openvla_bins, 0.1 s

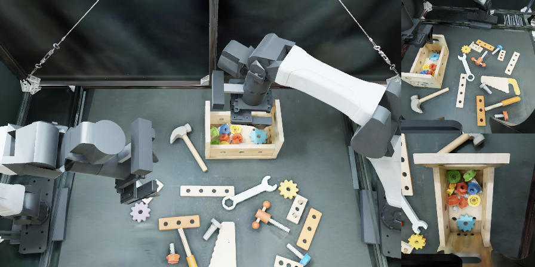R 160 -51 876, -8 42 90, 1 -91 42, 74. L -100 93 700, 75 22 62, 9 90 -42, 73. Camera 920, -2 -43 -90

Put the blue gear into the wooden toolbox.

127 128 127 128 128 128 255 128 128 128 128 128 128 251
